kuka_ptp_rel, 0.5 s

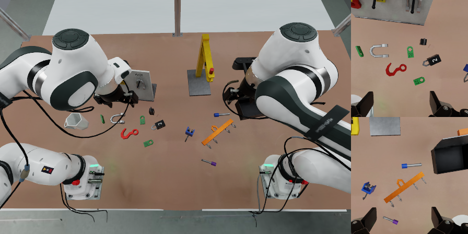R joints 14 -40 31 -142 19 106 32, 240 -241 331, 1 -2 -100, 3 -100 2, 88. L joints -16 -41 -30 -143 -18 106 -35, 228 243 332, 3 0 -100, 1 -100 0, 88. Camera -53 19 935, 36 1 -93, -1 -100 -1

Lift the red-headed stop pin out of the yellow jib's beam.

R: PTP_REL {A1 -0.37, A2 -0.35, A3 0.41, A4 -0.09, A5 0.28, A6 -0.10, A7 -0.27}
L: PTP_REL {A1 0.08, A2 -0.63, A3 -0.09, A4 -0.30, A5 -0.06, A6 -0.12, A7 0.15}
